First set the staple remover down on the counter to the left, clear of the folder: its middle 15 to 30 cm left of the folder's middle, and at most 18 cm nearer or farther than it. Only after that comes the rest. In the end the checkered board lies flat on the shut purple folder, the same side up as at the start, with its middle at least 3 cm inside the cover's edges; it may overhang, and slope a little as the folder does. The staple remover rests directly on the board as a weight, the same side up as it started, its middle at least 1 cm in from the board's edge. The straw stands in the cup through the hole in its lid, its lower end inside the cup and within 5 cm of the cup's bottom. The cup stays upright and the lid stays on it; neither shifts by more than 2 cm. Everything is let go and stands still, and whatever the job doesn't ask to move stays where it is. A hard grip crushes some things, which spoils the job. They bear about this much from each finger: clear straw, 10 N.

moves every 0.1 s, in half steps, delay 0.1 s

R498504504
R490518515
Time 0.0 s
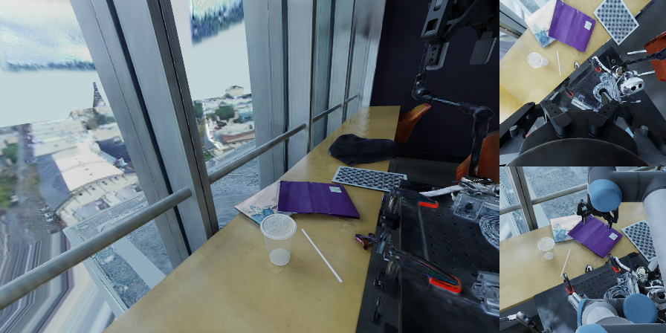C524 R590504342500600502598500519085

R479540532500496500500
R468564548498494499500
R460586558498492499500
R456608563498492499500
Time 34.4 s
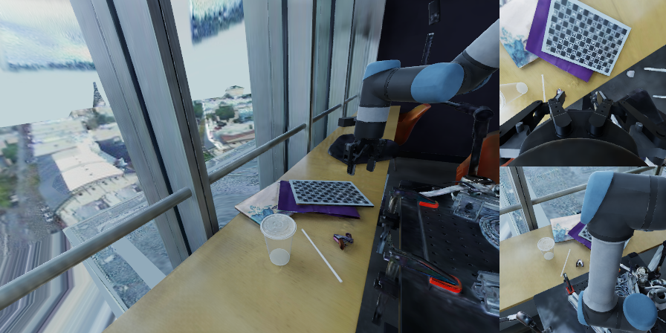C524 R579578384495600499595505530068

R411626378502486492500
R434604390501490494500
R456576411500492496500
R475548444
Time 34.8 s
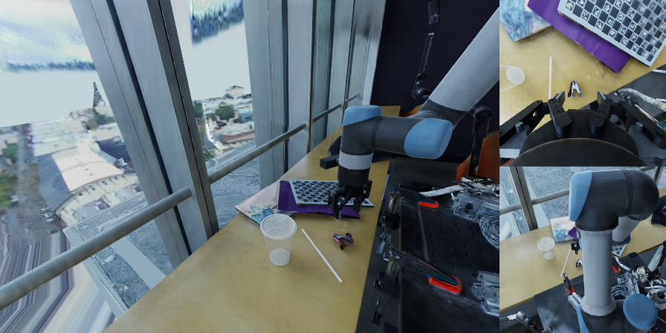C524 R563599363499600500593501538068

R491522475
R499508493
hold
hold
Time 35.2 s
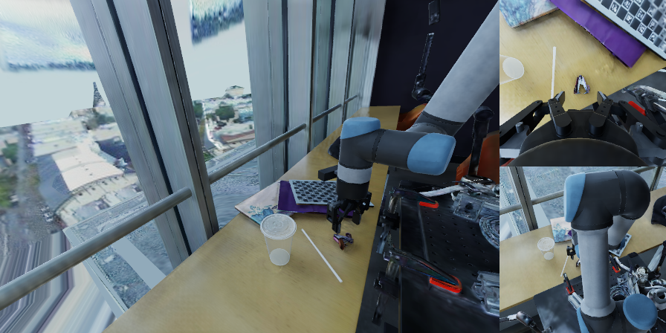C524 R561604359500600500592501539068

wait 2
R500512500501498498500
R500524500
R500534500
R500534500
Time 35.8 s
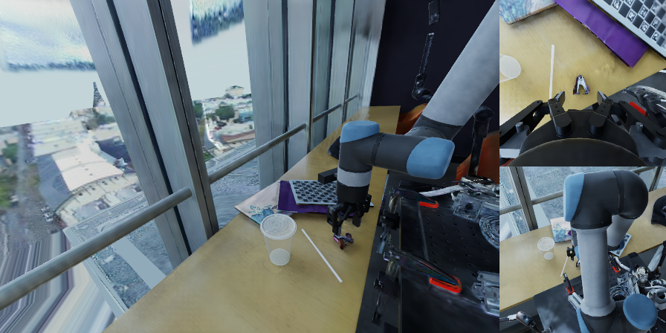C524 R561606358500600500592500539068

R499532502
R497532501
R496532503
R499532502
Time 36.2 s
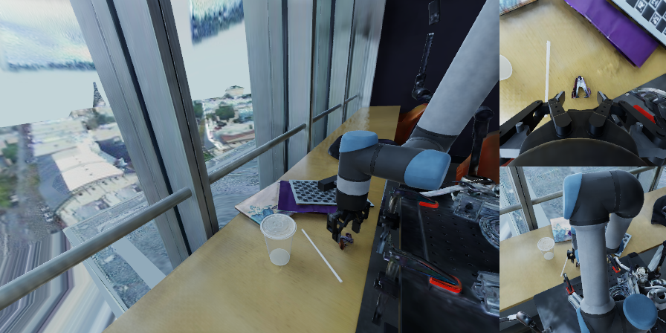C524 R561612358501600500592500539068

R498524504
R499516502
R498506504499498502488
R498502504499498502488
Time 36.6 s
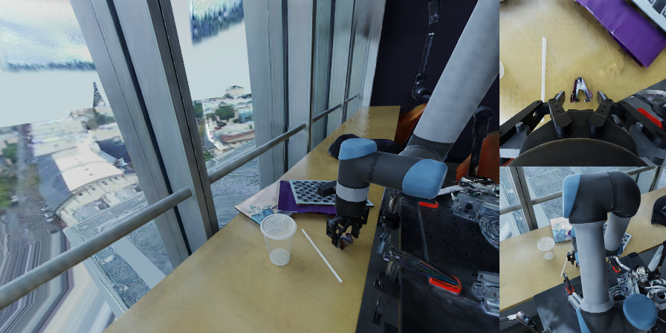C524 R561617358500600500592500540067

R498500504500500500489
hold
hold
hold
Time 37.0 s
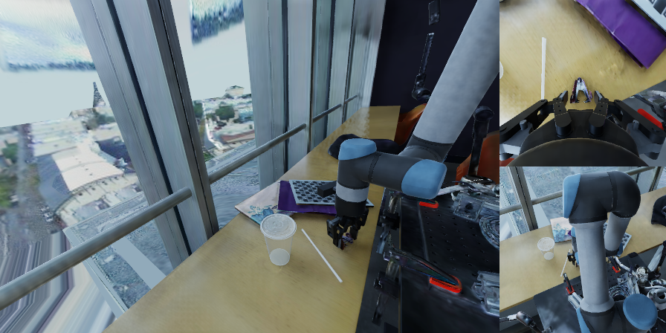C524 R561617358500600500592500540056

hold
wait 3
R500496500500500500478
R500492500500500500478
R500492500500500500460
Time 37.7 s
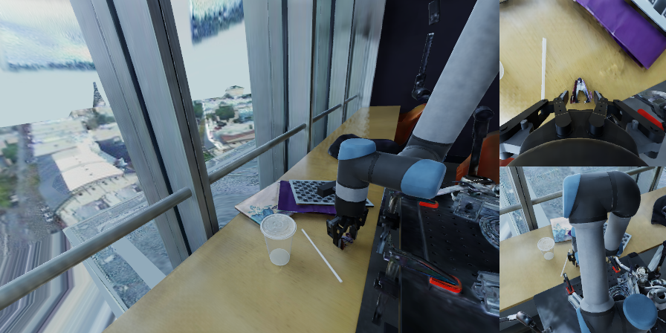C524 R561617358500600500592500540046

R500494500500500500462
R500498500500500500467
R500498500502500501473
R500498500502500501473
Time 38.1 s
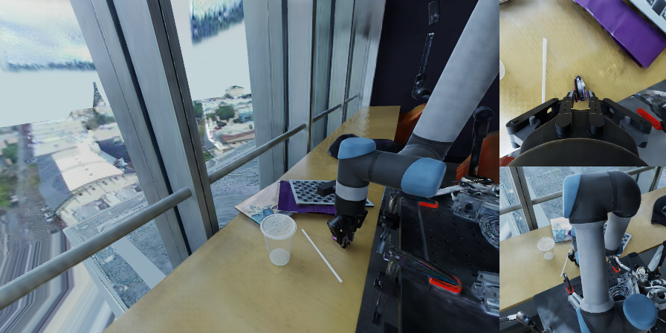C524 R561616358501600500592500540027

R500498500500500500473
hold
hold
hold
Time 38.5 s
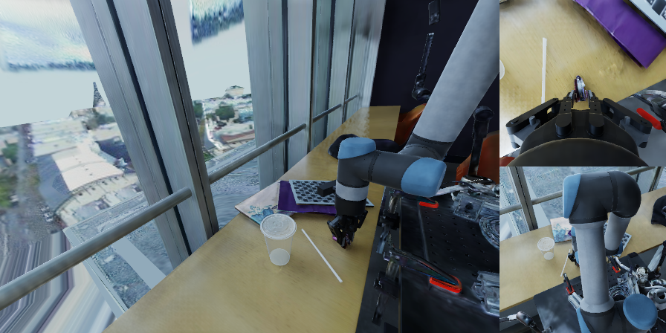C524 R561616358501600499592500540027

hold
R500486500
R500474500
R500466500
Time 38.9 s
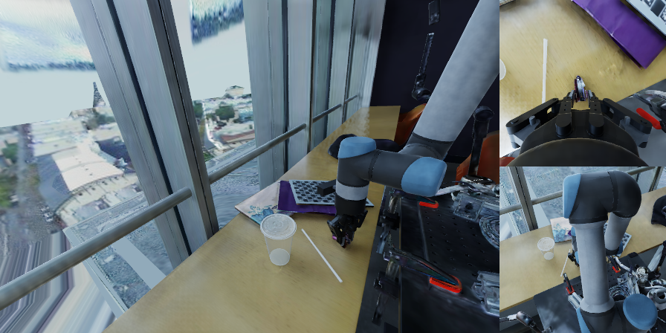C524 R561615358500600500592500540027

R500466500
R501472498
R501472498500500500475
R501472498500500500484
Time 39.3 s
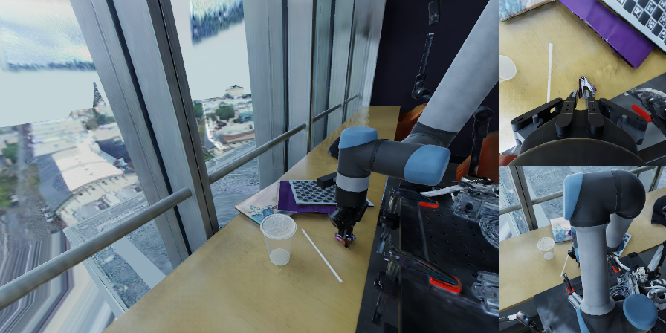C524 R561609359500600500592500540012

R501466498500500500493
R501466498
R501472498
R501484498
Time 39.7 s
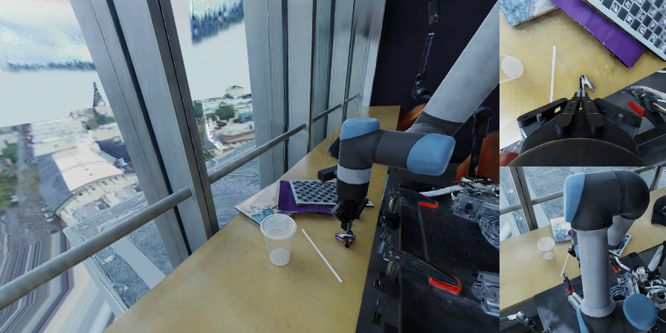C524 R561603359500600500592500540002

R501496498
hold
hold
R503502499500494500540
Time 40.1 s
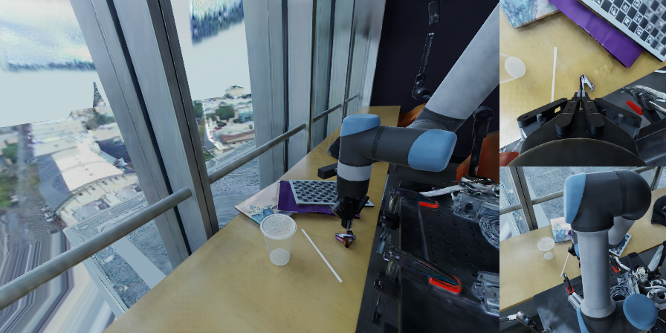C524 R561602359500600500592500540002

R506504501500488500540
R507504504500484500540
R507506504500486500540
R505506503498488499538
